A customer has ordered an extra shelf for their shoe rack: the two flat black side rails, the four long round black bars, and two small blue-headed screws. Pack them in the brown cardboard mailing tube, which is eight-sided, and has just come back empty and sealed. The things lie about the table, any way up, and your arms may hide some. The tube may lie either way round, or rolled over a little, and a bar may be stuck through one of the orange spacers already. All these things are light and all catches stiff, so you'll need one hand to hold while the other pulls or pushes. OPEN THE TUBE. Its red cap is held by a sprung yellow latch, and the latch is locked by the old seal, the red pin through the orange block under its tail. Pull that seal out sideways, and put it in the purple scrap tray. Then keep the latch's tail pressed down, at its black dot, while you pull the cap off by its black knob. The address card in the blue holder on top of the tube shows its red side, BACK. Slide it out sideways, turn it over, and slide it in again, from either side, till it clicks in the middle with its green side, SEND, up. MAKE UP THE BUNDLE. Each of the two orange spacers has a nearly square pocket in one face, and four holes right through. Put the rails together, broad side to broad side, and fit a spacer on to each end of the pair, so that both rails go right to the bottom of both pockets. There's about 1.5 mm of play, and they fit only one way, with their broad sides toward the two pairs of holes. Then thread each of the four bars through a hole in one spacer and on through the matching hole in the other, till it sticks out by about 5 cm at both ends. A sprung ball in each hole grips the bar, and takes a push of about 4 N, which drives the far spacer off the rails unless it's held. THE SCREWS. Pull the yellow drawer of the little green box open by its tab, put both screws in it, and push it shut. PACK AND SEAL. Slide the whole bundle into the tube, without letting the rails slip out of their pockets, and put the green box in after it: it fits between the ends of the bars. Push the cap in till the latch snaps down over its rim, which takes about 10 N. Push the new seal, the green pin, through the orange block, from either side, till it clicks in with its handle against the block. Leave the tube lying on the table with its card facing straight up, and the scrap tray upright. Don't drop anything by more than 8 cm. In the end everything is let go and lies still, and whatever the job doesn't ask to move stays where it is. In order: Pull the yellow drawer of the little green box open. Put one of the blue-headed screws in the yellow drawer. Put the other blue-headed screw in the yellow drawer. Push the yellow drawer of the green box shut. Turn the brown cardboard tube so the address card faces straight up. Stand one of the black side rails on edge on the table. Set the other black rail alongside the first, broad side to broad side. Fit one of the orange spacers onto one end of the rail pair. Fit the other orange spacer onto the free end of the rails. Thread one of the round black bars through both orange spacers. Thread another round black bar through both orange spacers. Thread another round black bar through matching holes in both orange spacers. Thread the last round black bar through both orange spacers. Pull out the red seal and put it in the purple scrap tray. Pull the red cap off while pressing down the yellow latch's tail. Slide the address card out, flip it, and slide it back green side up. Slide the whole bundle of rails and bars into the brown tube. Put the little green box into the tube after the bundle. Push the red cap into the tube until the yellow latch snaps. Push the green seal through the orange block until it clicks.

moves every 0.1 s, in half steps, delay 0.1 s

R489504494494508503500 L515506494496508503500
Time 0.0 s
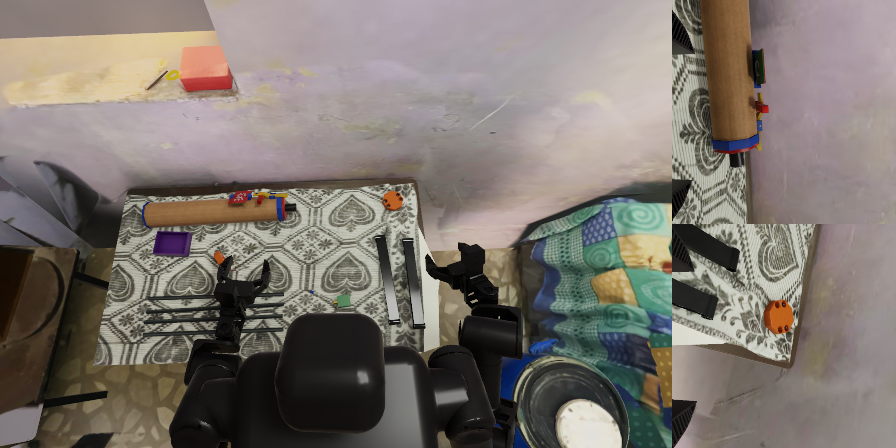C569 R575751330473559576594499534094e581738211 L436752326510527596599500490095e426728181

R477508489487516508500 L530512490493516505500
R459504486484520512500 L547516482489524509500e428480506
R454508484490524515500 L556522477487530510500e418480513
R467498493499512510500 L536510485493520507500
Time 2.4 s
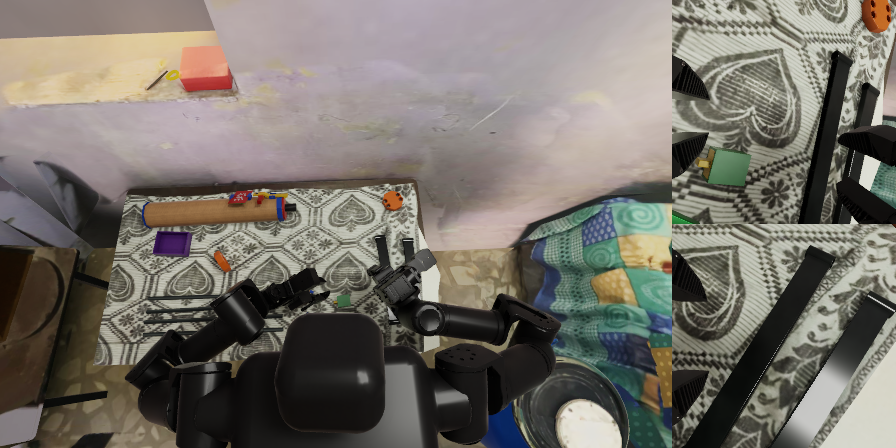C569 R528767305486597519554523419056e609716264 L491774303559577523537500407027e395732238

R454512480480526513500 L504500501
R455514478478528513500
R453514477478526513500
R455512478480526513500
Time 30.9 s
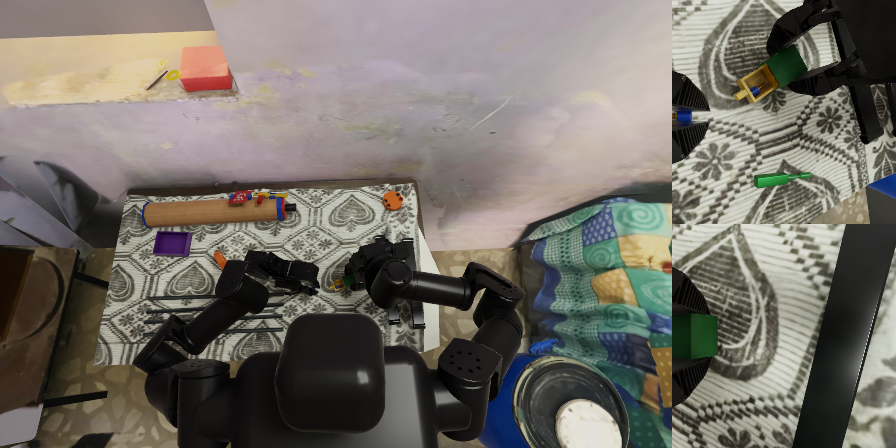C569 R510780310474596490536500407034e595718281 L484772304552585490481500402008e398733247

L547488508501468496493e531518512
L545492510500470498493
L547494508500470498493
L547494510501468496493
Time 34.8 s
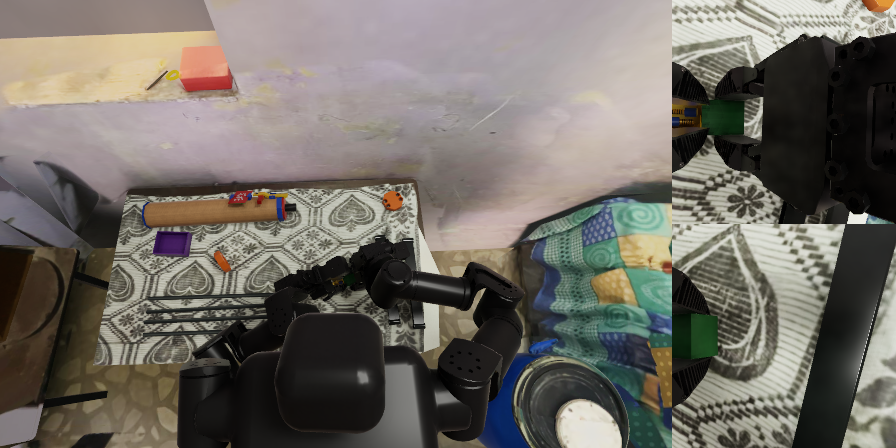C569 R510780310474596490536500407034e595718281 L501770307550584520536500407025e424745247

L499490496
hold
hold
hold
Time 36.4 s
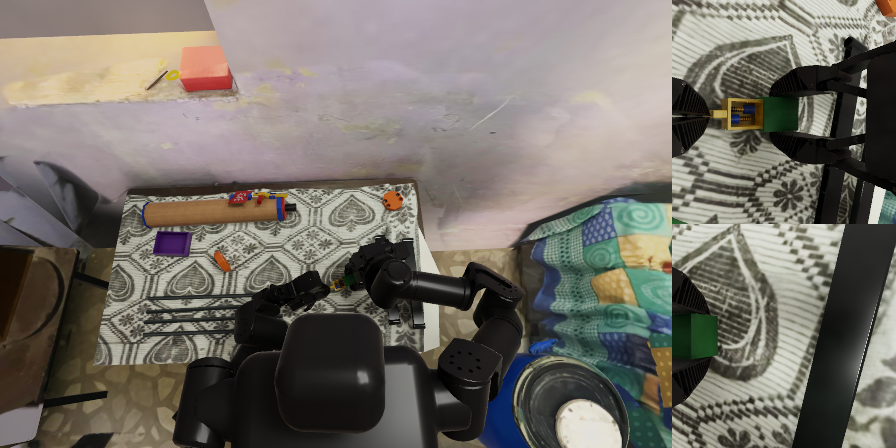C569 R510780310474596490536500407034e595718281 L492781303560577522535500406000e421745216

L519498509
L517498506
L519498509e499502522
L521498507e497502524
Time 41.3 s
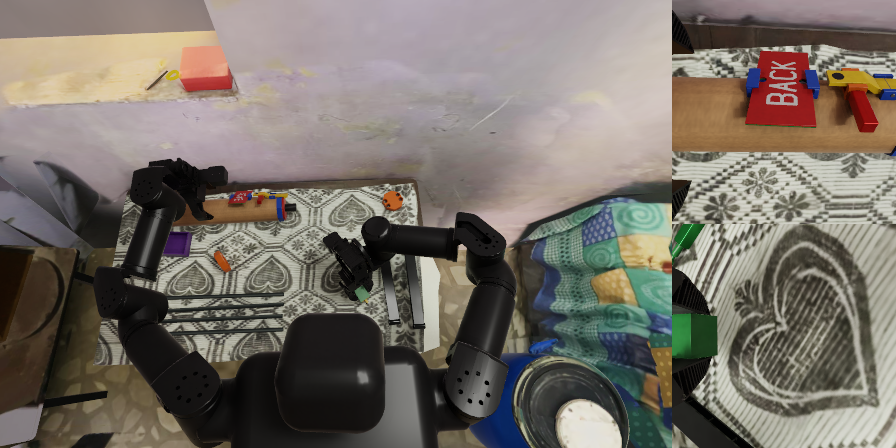C569 R518776298519595476579499561034e580692305 L400762367516599501506500400095e389699279

R503500494500462498490e456462524 L496500501
R504496499500462498490 L496500501
R504500497500462500490 Le496486501
R503502494500462500490e460472515 Le496484503
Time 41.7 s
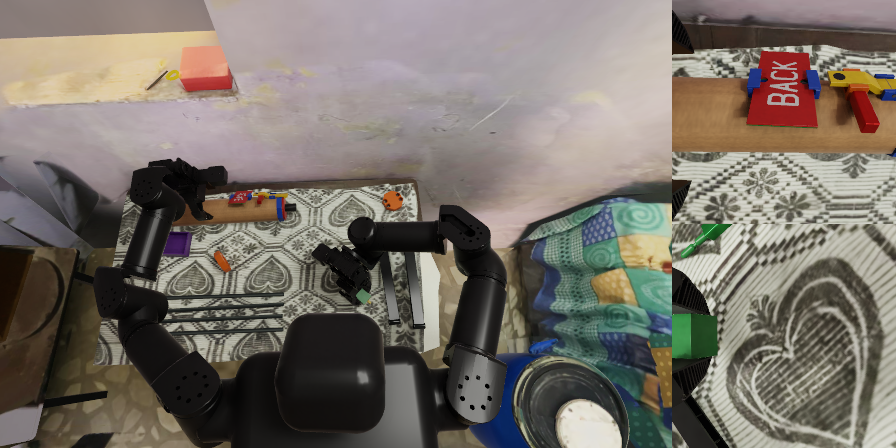C569 R519776297524595482562499578034e573688308 L401762367516599501506500400095e389699279

R501500492500464500490e455464516 L492498499
R504496497502462498490 L496498499
R503502494500468498490 L496498499
R499506494498476498490 L496498499
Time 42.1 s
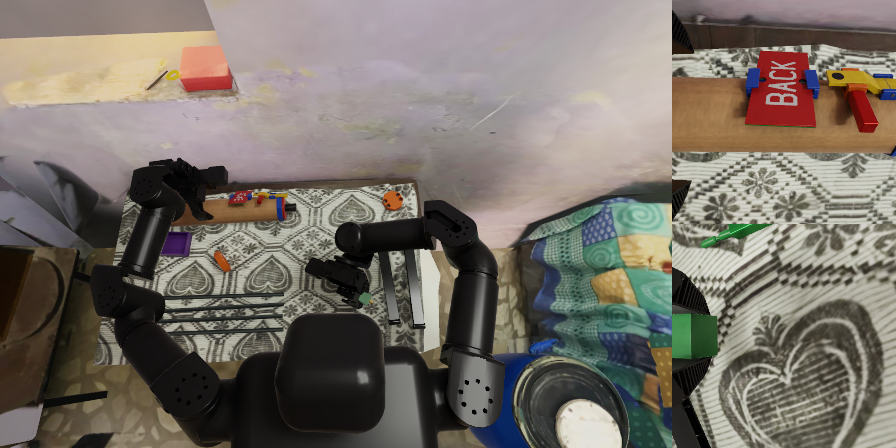C569 R519776296528595489539499592034e567684310 L400762367516599501506500400095e389697279

R499516496498484500490 L496500501
R501526496500490500490e486508500
R499528496e488510498
R500526498 Le497486504
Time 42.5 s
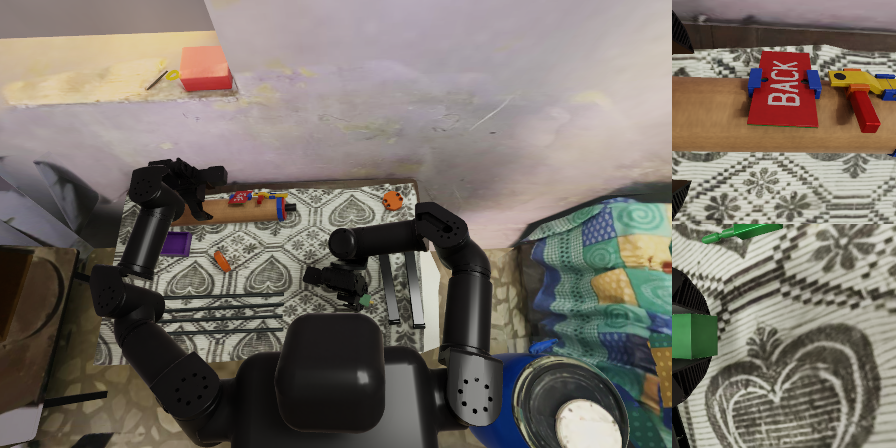C569 R519780295530595492529499596034e563686310 L400762367515599501507500400095e389697279

R500518498 Le497486504
R499506496 L492498499
R498502500498500500524 L496498499
R498502500500500500524
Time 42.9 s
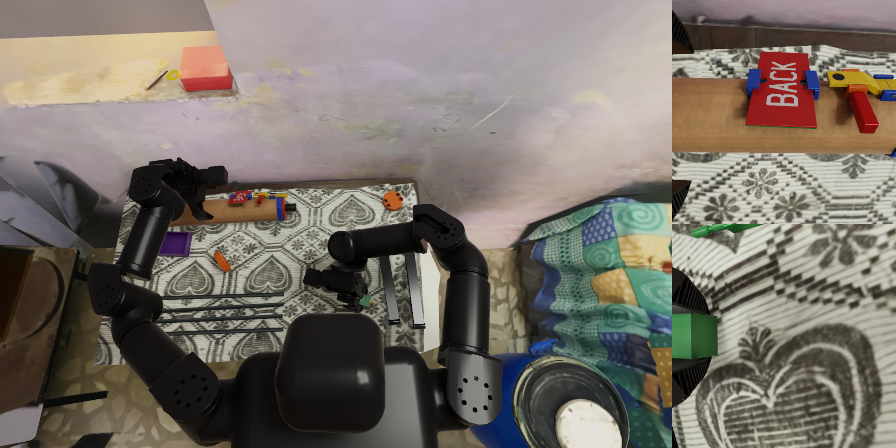C569 R520782295530595492529499596036e563688310 L400762367516599501506500400095e388695280

R498500500500500500520
R498500500500500500508 L496500499
L496500499
hold
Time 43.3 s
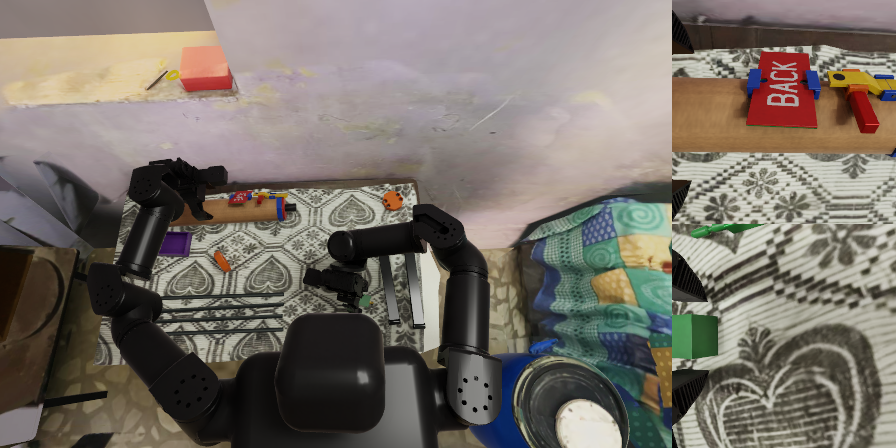C569 R519782295530595492529499596056e562687310 L400762367516599501506500400095e388695279

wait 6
R494474501 L502518500
R485450504 L504536501
R490442513507508505500 L508550499
R502448514513518510500 L512554498498502500500
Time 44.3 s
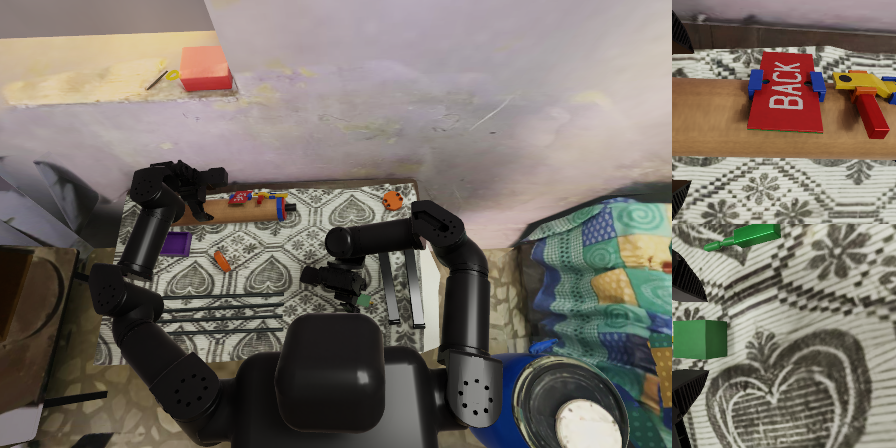C569 R517775295529595492531499595056e565682310 L400767367516599502507501400095e389697280

R518462513515526512500 L510554497
R523474511518528515500 L508554497
R527486508518530517500e588478478 L506544497
R525492505516530516500e583482471 L506534497
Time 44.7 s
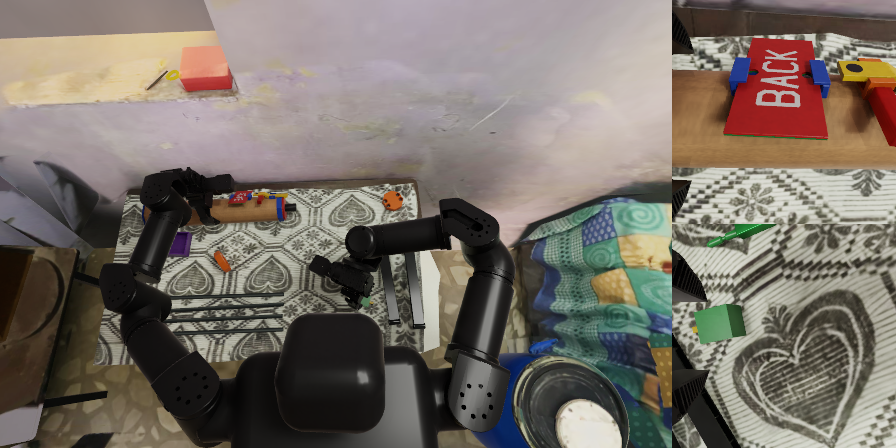C569 R521769298518598499551492586056e579677307 L402777367516599502507501400095e392700281

R529496506516530514500 L504518499498502502467
R527498506516530514500 L504508499498502502467
R526500503516530514500 L504502501500502500471
R526500503516530514500 L502500500500500500483
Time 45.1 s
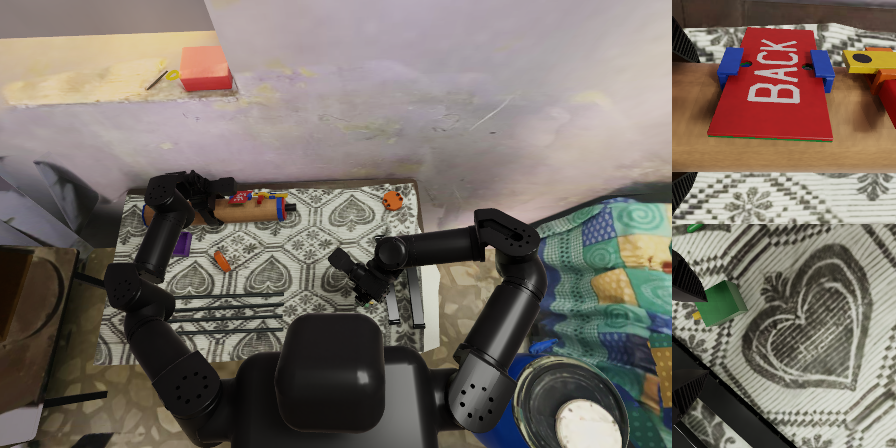C569 R526769300508599509569488571056e595677300 L402779367515599501506500400078e393701281

R526500501516530516500 L502500500500500500485
R526498501516532516500 L502500500500500500485
R524498501516532516500e560506444 L502498500500502500485
R524500501516530514500e554508443
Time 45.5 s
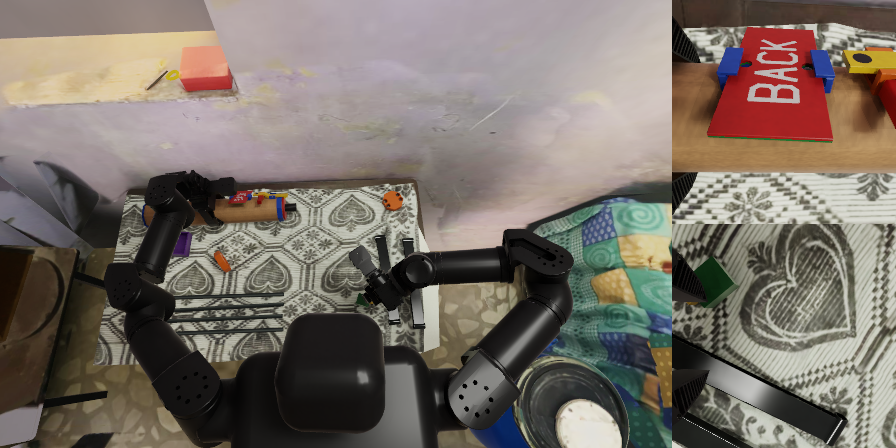C569 R531769302501598519583488554056e608680290 L402779367515599501506500400078e393701281

R526502500516530514500
R528504500514530516500
R527512498514530516500
R524520499514530514500
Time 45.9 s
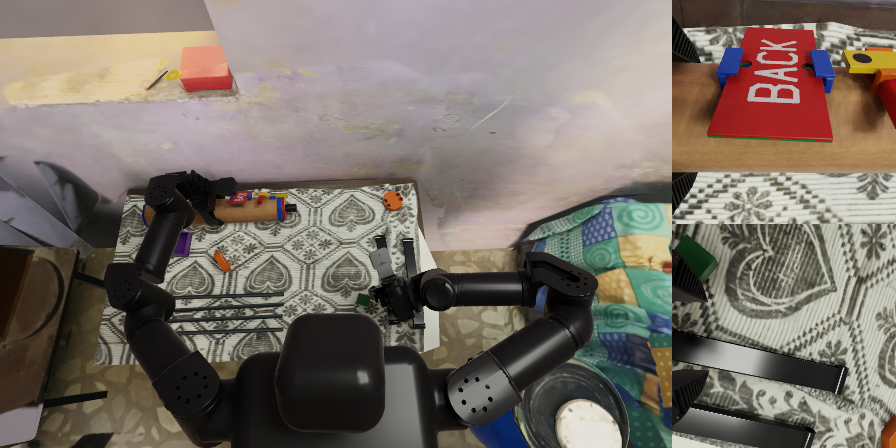C569 R536769305496594533594492533056e617682278 L402779367515599501506500400078e393701281

R521528493510526513500
R519530494509522511500
R515524494505516507500
R511518493501510504500
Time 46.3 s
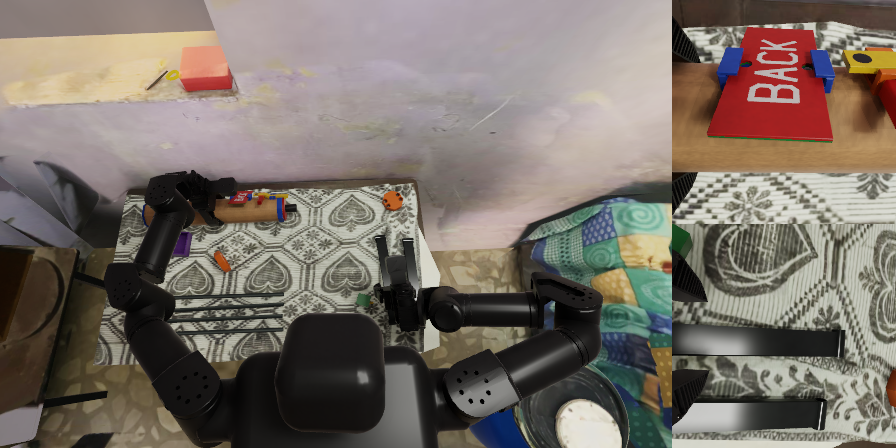C569 R540774305495590543599499515056e622686270 L402779367515599501506500400078e393701281

R506508497502506502500
R504504497
hold
hold
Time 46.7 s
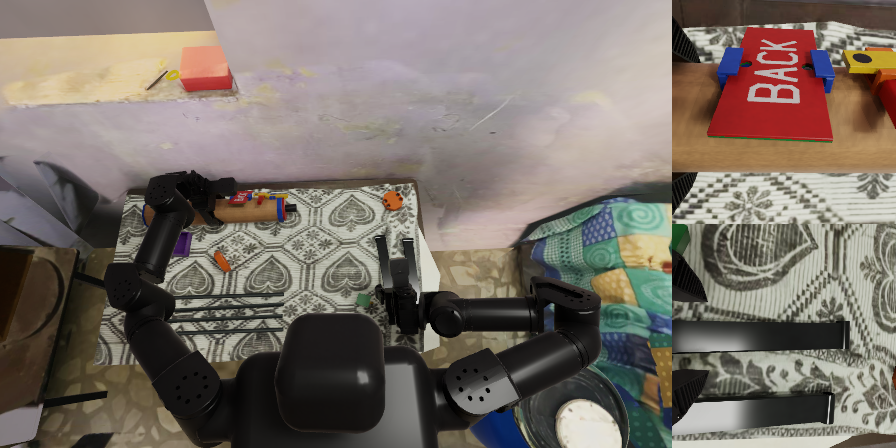C569 R541775305495590543599500513056e622687269 L402779367515599501506500400078e393701281

hold
R501514506 L504488501
R500528512 L508474501504500501490
R500538518 L529476506516500500490
R500538518 L548488506524500501490
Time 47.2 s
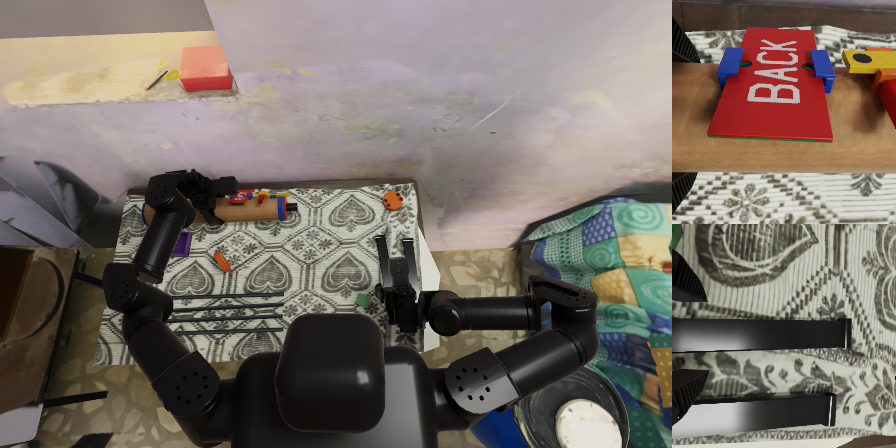C569 R541779307495590543599500512056e621688270 L404775368514599506507505400078e390701279

R500530514 L572500502530502502490
R499522510 L582498505536502501490
R497512504500500500461 L587498500536502501490
R498504502500500502461 L585500499536502503490
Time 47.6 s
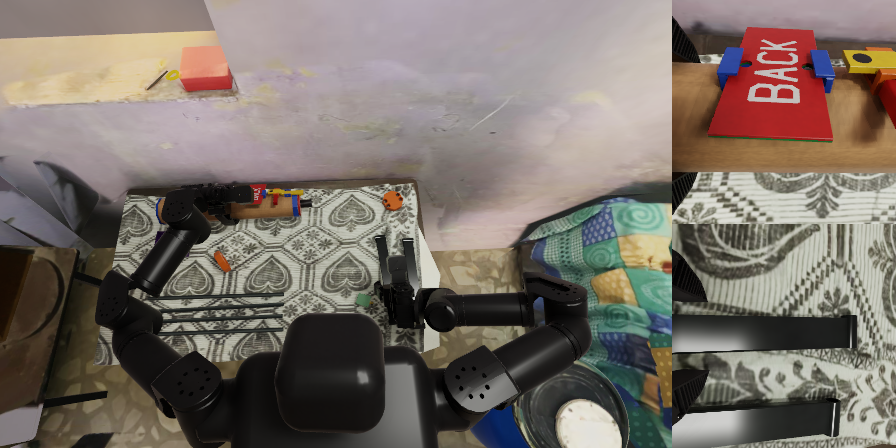C569 R541784309495590544599499512049e619690272 L419774370513594530507530405078e386705271

R498502500500498502469 L584500493534502503490
R506504501498500498484 L580500489534500501490
R506504501498500498484 L575500484534498501490
R506504501498500498484 L576502478534496503490
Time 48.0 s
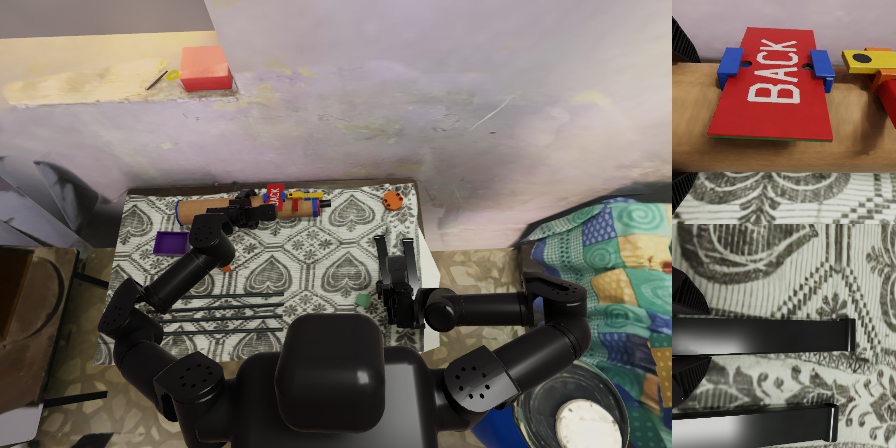C569 R540783310494590544599501513035e619690272 L434773370510583554507554416078e386712265

R506504501 L570508473528496502490e524552475
R504504501 L564510472522498501490e525548477
R504504501 L543512480516498500490
R504504501 L530512486512498500490
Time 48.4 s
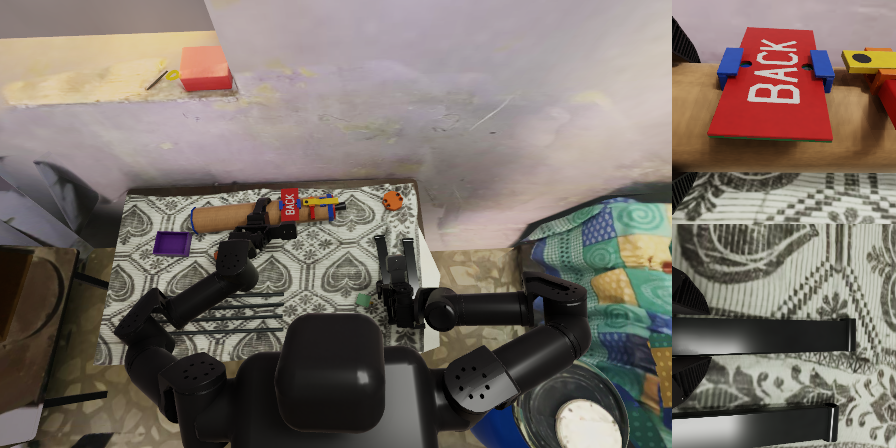C569 R540783310494590543599500513035e619690272 L445774367507572569508568427078e390719261

R504504501 L517518492506498499490
R504504501 L511520495
R504504501 L502514498502500500518
R504504501 L502506498502500500518
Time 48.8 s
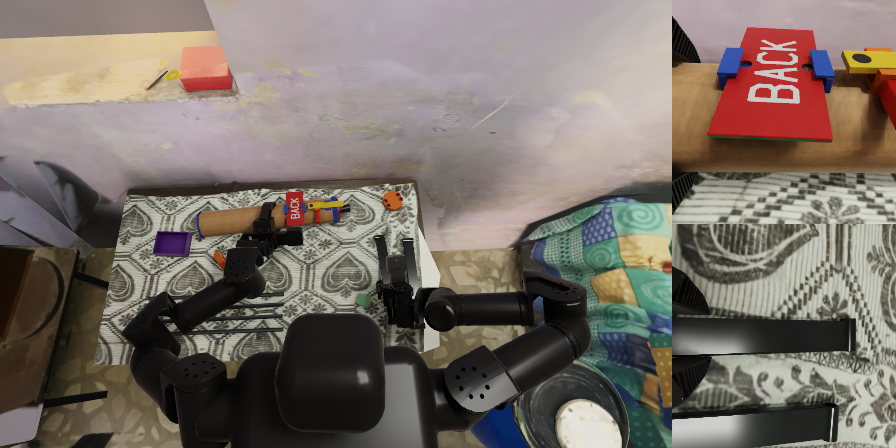C569 R540783310494590543599500513035e619690272 L447777366506570571509570429078e392722260

R504504501 L502502498500502500515
R504504501 L503504496500502500508
R504504501 L499504496
R504504501 L499504496
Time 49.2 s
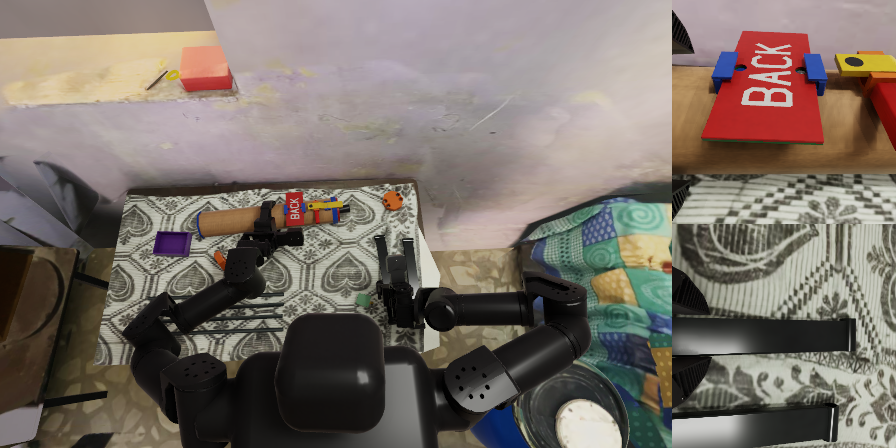C569 R540783310494590543599500513035e619690272 L447777366507570571508571430095e392722260

R504504501 L499504496
R504504501 L499504496
R504504501 L499504496
R504504501 L499504496
R504504501
R504504501
R504504501
R504504501
R504504501
R504504501
R504480501 L498482482
R504456501 L497464463
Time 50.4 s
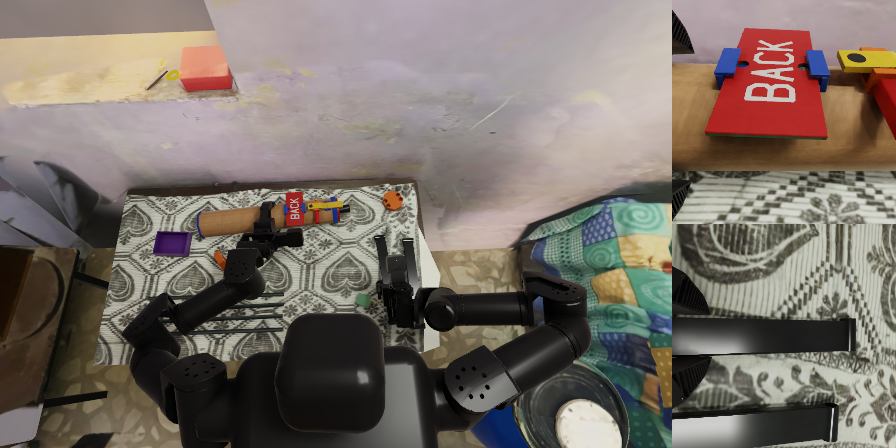C569 R541783309495591542599500513035e619689273 L447776364507570571508571430095e390721259

R493452509505488493490 L500446443498500500500
R484464516508476485490 L501436432496500497500
R478476515509470481490 L523452447485504492500
R476478517509468481490 L539474465474506486500
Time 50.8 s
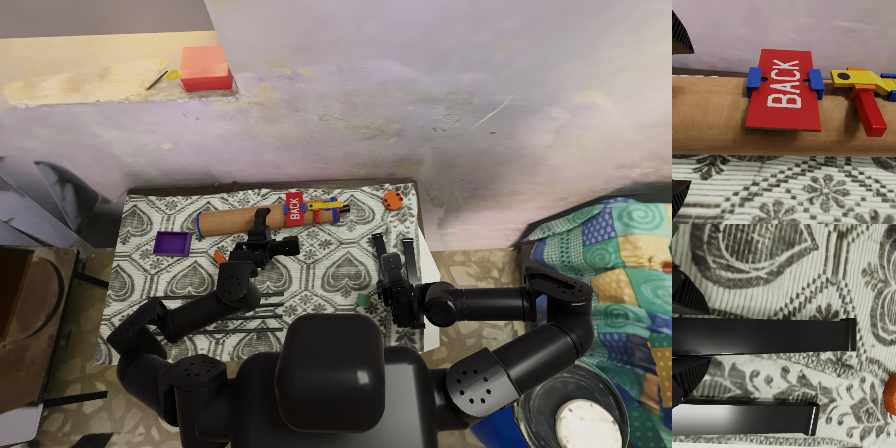C569 R539776310498590544596490526035e618687276 L447766352508574567509566425095e386717257

R476480517509468481490 L547476480472504484500
R479482519511468479490 L548476486472502484500
R479482519513468480490 L550478487470504484500
R479482519513468482490 L548478488470504484500
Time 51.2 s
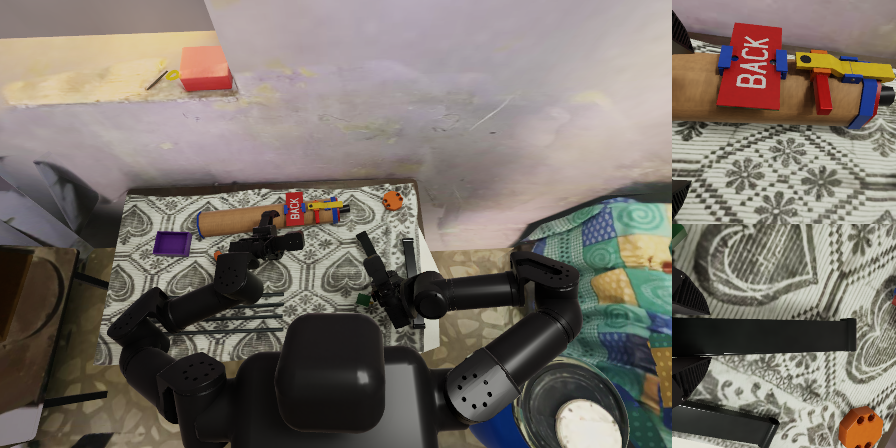C569 R535773312500587549587476544035e613686283 L456764347518585550513548413095e388716262

R479484517513470482490 L546480488470504484500
R481486518515470482490e472500529 L546480486468504484500
R480486515517468482490e474500525 L544480486470502484500
R480486515517468482490 L546480488470502484500
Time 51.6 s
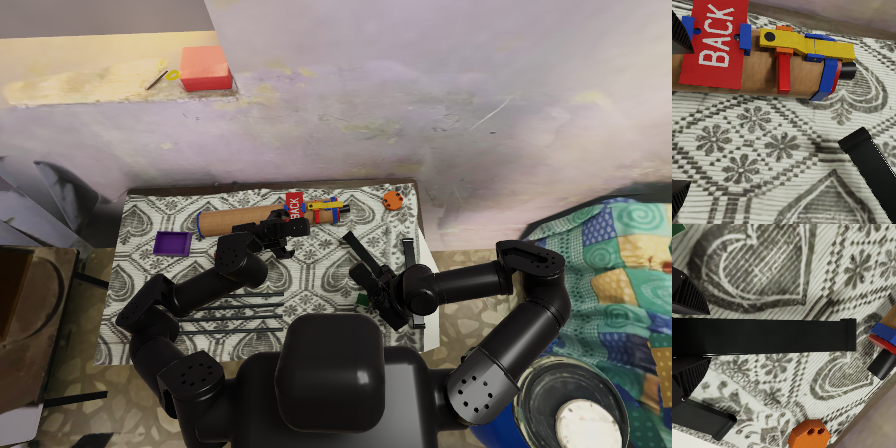C569 R531770315499581558568458560035e606684290 L467761342531592525515521403095e393715271

R480486515516468484490 L548482486468504484460
R481486518518470484490 L546482486468502484460
R482486516518468486490 L547482484468502484460
R480486513520468489490 L549482484468504484460
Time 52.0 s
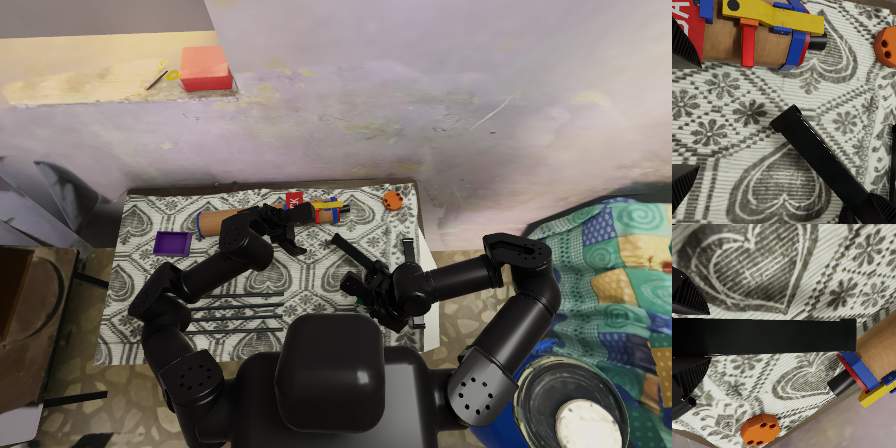C569 R527767319493573568548443567035e602683295 L476758337542591501513495401060e399715278

R480486511520468489490 L546482486468504484470
R479486509520468489490 L546482486468504484481
R480486513520468489490 L547482484470502484490
R480488511519468491490 L547484484470502486500
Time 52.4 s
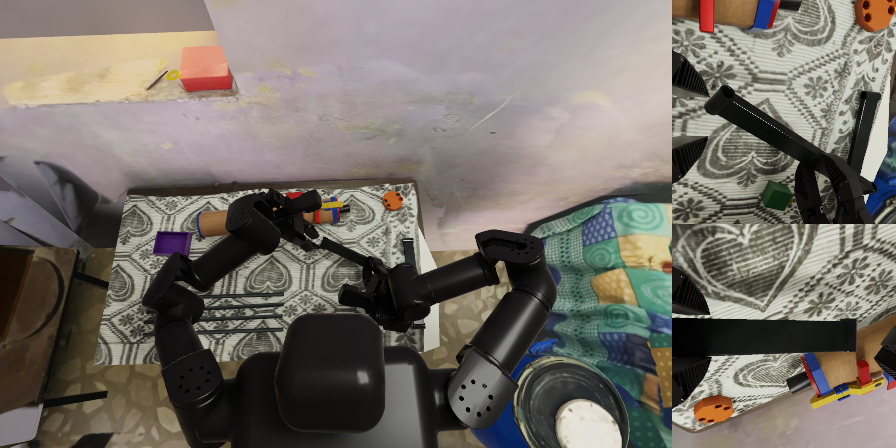C569 R523765321484565575530431566035e599682297 L485756333551584481509473404033e406714283

R480488513521470493490 L538486485474502486500
R482488512521470493490 L532488490477502489500
R483488510521468495490e513500492 L523490493485502492500e510482517
R483488510521470495490e515496490 L519492496491502495500e502478516
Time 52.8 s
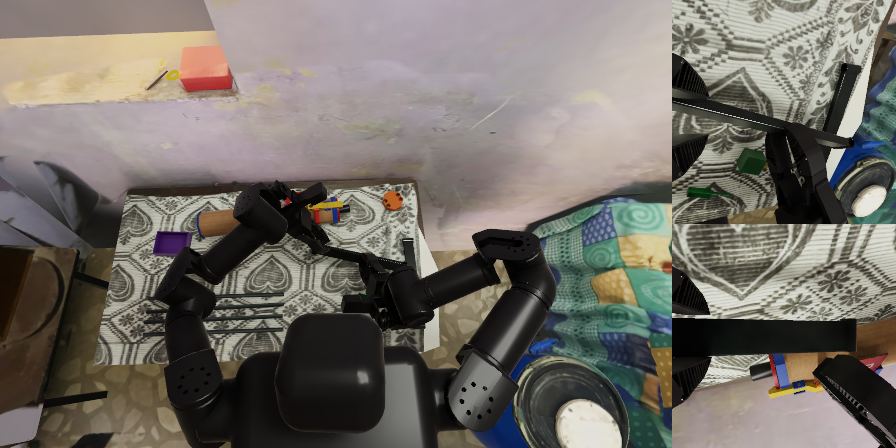C569 R518761325466551579510419557035e599680297 L493753329558573465503454411030e411714287

R489494509519476496490 L504496503
R489496507515478496490
R493496505510484497490
R495496507508490497490
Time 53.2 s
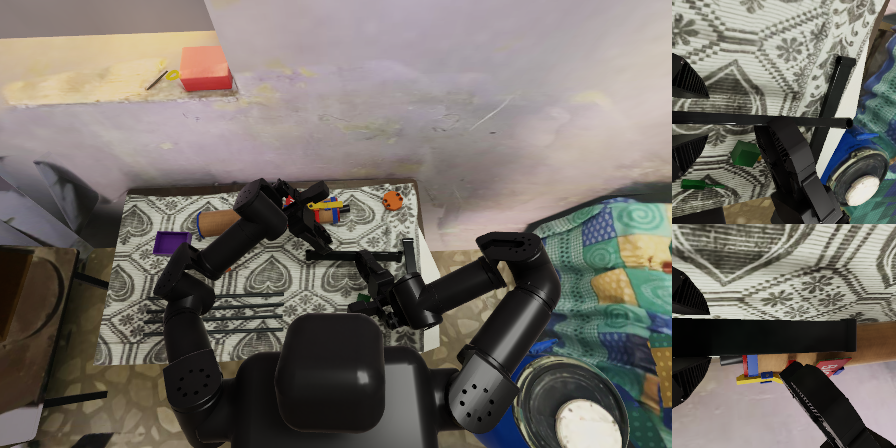C569 R516760326456544578501413549035e600679296 L493753329558572463503453412030e411712288

R499500504504496499490 Le495488505
Le495488505
L496500503
hold
